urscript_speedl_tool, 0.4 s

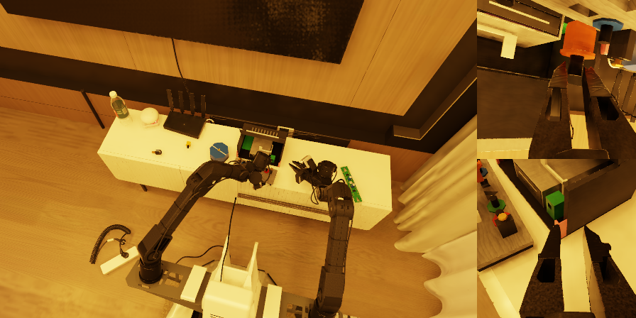R 257 1220 687, -61 32 73, 77 1 64, 15. L 61 1239 713, -7 64 76, -96 15 -22, 10. Camera 1320, 1 86 51, 100 -1 0

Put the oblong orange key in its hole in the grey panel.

speedl(in_tool([0.000, 0.000, 0.000, 0.00, 0.00, 0.00]), a=5) # right
rq_move(218) # right
speedl(in_tool([-0.001, -0.001, 0.001, 0.00, 0.00, 0.00]), a=5) # left
rq_move(255) # left
